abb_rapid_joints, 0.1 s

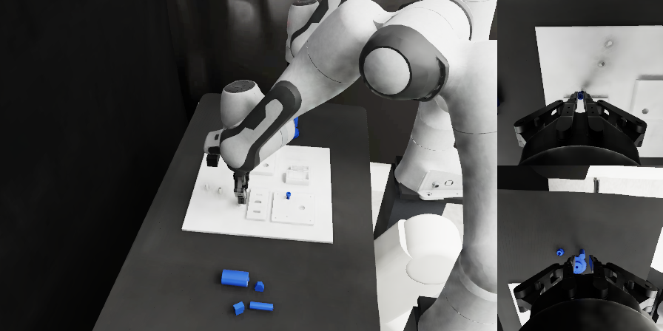R joints -4 5 -27 -149 6 154 8, 375 -473 88, 0 1 -100, -100 -3 0, 32. L joints -30 28 -2 -120 2 147 -81, 488 -60 49, -1 1 -100, 4 -100 -1, 12. Camera 345 798 880, 11 -76 -64, -99 -15 0
T_ROB_R: MoveAbsJ [-3.5,5.2,-26.6,-149.4,5.6,153.7,8.3], vmax, fine, tool0;
T_ROB_R: g_MoveTo 31.6;
T_ROB_L: MoveAbsJ [-30.3,27.7,-2.2,-120.2,2.1,147.0,-80.9], vmax, fine, tool0;
T_ROB_L: g_MoveTo 12.0;

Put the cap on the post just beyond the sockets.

T_ROB_L: MoveAbsJ [-30.3,29.3,-2.2,-119.3,2.1,148.5,-80.9], vmax, fine, tool0;
T_ROB_L: g_MoveTo 0.0;
